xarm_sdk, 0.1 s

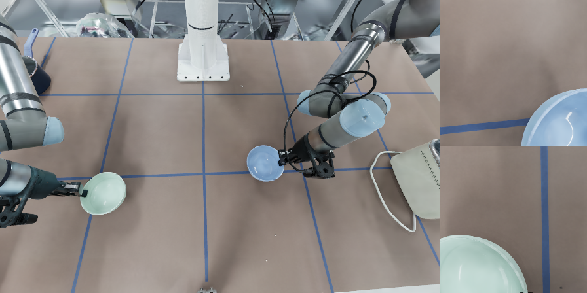R 675 -393 94, 0 24 -97, -2 -97 -24, 3. L 598 273 89, -1 -25 -97, -2 -97 25, 3. Camera 808 5 708, -42 7 -91, 6 100 5
right.set_servo_cartesian([674.8, -393.3, 94.2, -166.0, 0.3, -1.1])
right.set_gripper_position(26)
left.set_servo_cartesian([597.6, 273.3, 89.4, 165.5, 0.2, -1.0])
left.set_gripper_position(32)

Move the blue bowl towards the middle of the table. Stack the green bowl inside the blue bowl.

right.set_servo_cartesian([671.1, -390.8, 109.8, -166.0, 0.3, -1.2])
right.set_gripper_position(0)
left.set_servo_cartesian([595.4, 271.1, 105.5, 165.6, 0.1, -0.9])
left.set_gripper_position(0)
